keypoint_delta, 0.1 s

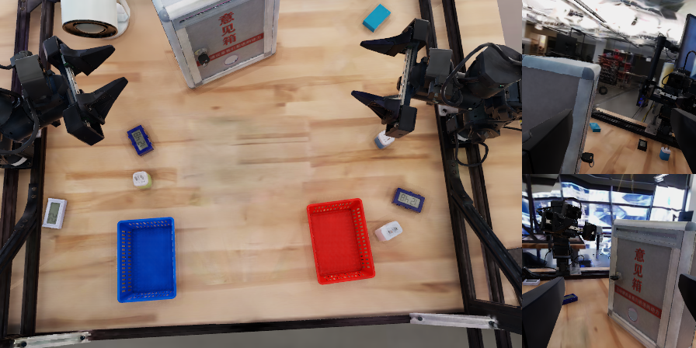R 167 617 305, -98 -11 18, 19 -8 98, 80. L -229 590 295, 88 -17 45, 41 -21 -89, 66. Camera 848, 0 98 21, 100 0 0

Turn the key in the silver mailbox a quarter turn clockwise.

L516501496488492532490512505
